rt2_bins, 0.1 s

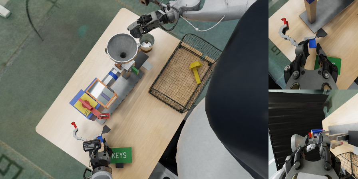R 449 -233 299, 61 75 -24, -15 -19 -97, 34. L 329 210 92, 53 -54 -66, -72 -70 0, 23. Camera 220 101 1107, 11 -17 -98, -84 -54 0

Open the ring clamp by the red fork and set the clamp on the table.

0 128 128 128 128 128 128 182 128 129 123 128 127 128 255
